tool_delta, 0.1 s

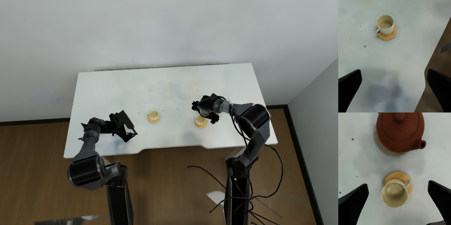R 196 993 496, 15 96 23, 77 4 -64, 99. L -214 936 395, 46 82 34, 57 2 -82, 100. Camera 1072, -1 89 46, 100 1 0

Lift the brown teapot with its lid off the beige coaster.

R558509482507510477501 L500500500500500500500
